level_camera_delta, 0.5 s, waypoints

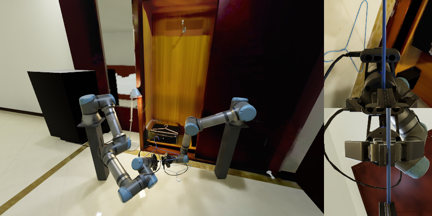R 39 773 780, -39 -62 -68, 15 69 -71, 4. L -23 786 779, 39 61 68, -16 -69 71, 3. Camera 1168, 1 35 93, 100 -2 0

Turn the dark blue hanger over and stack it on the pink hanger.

R500500500500500500496 L500499500500500499514
